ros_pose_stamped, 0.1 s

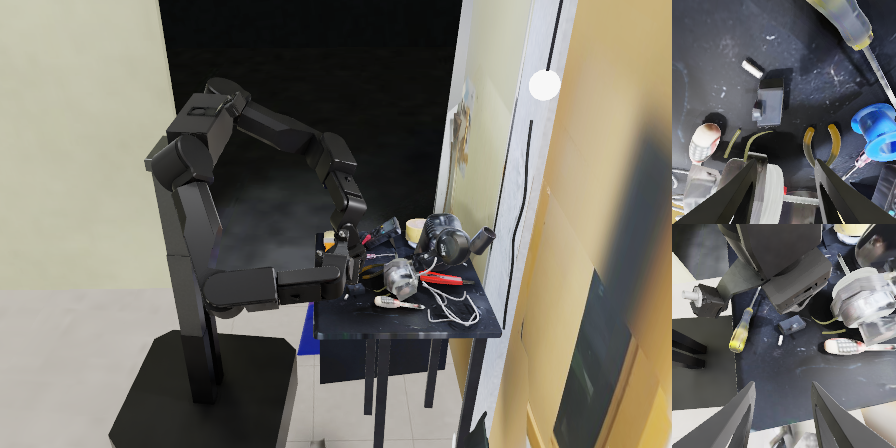R 424 -223 177, 5 71 -71, 100 -7 0, 43. L 447 -75 90, 23 10 -97, -45 89 -1, 43. Camera 551 -1548 1251, -9 82 -56, 99 11 0
right_pose: {position: {x: 0.4241, y: -0.2234, z: 0.1769}, orientation: {x: -0.674, y: -0.631, z: -0.280, w: 0.262}}
right_gripper: {position: 0.0426}
left_pose: {position: {x: 0.4471, y: -0.0746, z: 0.0898}, orientation: {x: -0.230, y: 0.965, z: 0.025, w: 0.123}}
left_gripper: {position: 0.0434}

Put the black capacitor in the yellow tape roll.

right_pose: {position: {x: 0.4241, y: -0.2233, z: 0.1771}, orientation: {x: -0.674, y: -0.631, z: -0.280, w: 0.262}}
right_gripper: {position: 0.0435}
left_pose: {position: {x: 0.4402, y: -0.0856, z: 0.0745}, orientation: {x: -0.219, y: 0.968, z: 0.031, w: 0.119}}
left_gripper: {position: 0.0440}
